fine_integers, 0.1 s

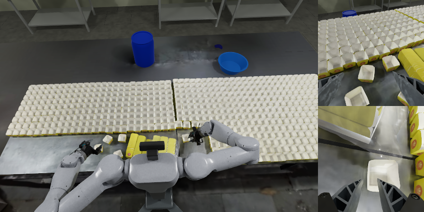R 300 -263 65, 4 51 -86, 98 13 12, 22. L 255 412 185, 76 -28 -58, -37 -93 -3, 83. Camera -189 -34 1304, 55 0 -84, -4 -100 -2
30001,-26256,6479,-17838,-21135,-6105,2204,25522,41206,18536,26228,-5203,13516,8260

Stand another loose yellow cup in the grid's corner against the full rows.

29781,-25814,5518,-17835,-21112,-6027,2214,25522,41206,18536,26228,-5203,13516,8260
